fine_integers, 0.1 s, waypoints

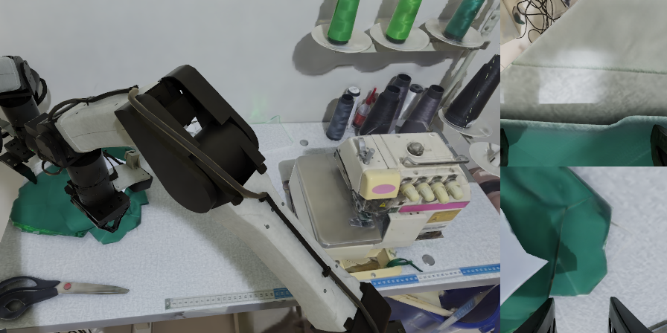R 308 143 54, 1 2 -100, -75 -66 -2, 36. L 492 290 20, 0 0 -100, 76 -65 0, 93. Camera -93 -20 654, 64 -17 -75, -16 -98 8
30779,14307,5437,-28433,12882,28,3580,49217,29038,2012,-28485,-13204,35,9252

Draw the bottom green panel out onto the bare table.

30262,13990,3335,-28673,12933,119,3438,48528,29053,-464,-28528,-13077,309,9302
